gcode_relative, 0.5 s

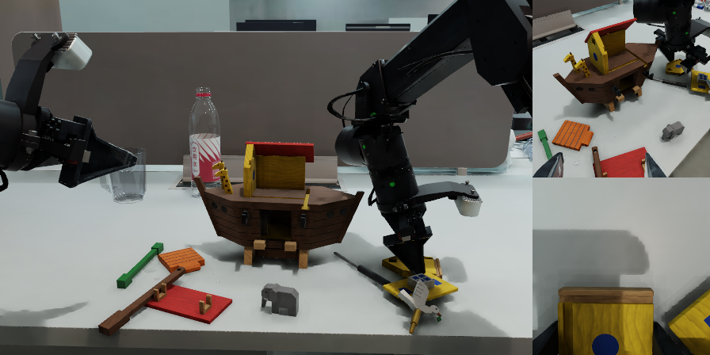R 408 -207 13, -7 -33 -94, -98 21 0, 56. L 254 162 199, 71 -63 -32, -66 -75 -2, 51. Camera -223 -18 306, 96 4 -26, 4 -100 0

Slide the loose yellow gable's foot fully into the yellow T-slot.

T1 G91 G1 X-8.6 Y20.3 Z68.7 A20.1 B-3.6 C0.9 S14.6
T2 G91 G1 X0.0 Y0.0 Z0.0 A0.0 B0.0 C0.0 S49.6
